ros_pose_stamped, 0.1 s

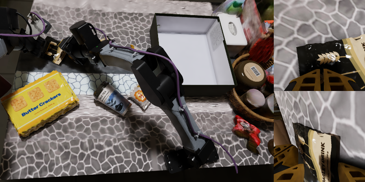R 522 61 28, 51 58 -63, -40 -49 -78, 38. L 568 138 32, 43 -47 -77, -73 -68 0, 0. Camera 37 -17 730, 33 -21 -92, -25 -96 13
right_pose: {position: {x: 0.5224, y: 0.0608, z: 0.0280}, orientation: {x: -0.849, y: 0.309, z: -0.156, w: 0.401}}
right_gripper: {position: 0.0376}
left_pose: {position: {x: 0.5675, y: 0.1377, z: 0.0319}, orientation: {x: 0.863, y: -0.377, z: 0.307, w: 0.136}}
left_gripper: {position: 0.0000}

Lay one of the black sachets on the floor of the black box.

right_pose: {position: {x: 0.5102, y: 0.0585, z: 0.0427}, orientation: {x: -0.863, y: 0.307, z: -0.139, w: 0.377}}
right_gripper: {position: 0.0381}
left_pose: {position: {x: 0.5716, y: 0.1433, z: 0.0514}, orientation: {x: 0.862, y: -0.373, z: 0.316, w: 0.137}}
